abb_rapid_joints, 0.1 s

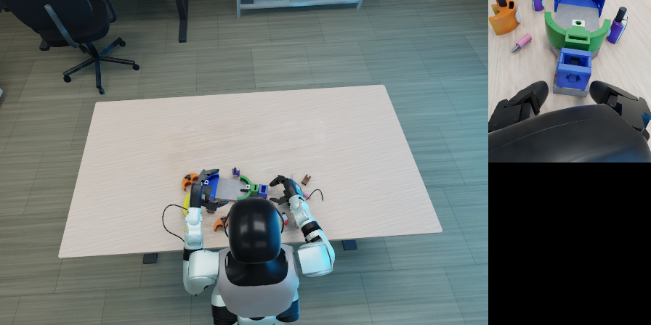R joints -22 -23 17 12 -10 16 -6, 314 -84 53, 12 81 -57, 99 -9 9, 46, tips -13 53 128, -13 110 126, -47 42 56. L joints -6 16 8 -34 -2 20 -6, 276 103 224, 29 -96 -5, 88 25 40, 94, tips 19 25 124, 20 135 130, 46 40 54. Camera -112 27 1105, 47 -1 -88, -5 -100 -2
T_ROB_R: MoveAbsJ [-21.7,-22.8,17.5,11.5,-10.4,15.9,-6.2], vmax, fine, tool0;
T_ROB_R: g_MoveTo 46.4;
T_ROB_R: Set_thumb [-12.9,53.5,127.8];
T_ROB_R: Set_index [-13.5,109.5,126.0];
T_ROB_R: Set_middle [-46.9,42.4,55.6];
T_ROB_L: MoveAbsJ [-6.2,16.0,8.0,-34.5,-2.0,20.3,-6.1], vmax, fine, tool0;
T_ROB_L: g_MoveTo 94.0;
T_ROB_L: Set_thumb [18.7,25.0,124.2];
T_ROB_L: Set_index [20.4,135.5,130.0];
T_ROB_L: Set_middle [45.8,39.6,54.2];

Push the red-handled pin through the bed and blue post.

T_ROB_R: MoveAbsJ [-23.3,-26.9,20.4,14.5,-15.7,9.1,-7.1], vmax, fine, tool0;
T_ROB_R: g_MoveTo 49.9;
T_ROB_R: Set_thumb [-12.8,54.1,127.7];
T_ROB_R: Set_index [-13.4,109.4,126.0];
T_ROB_R: Set_middle [-46.9,42.4,55.5];
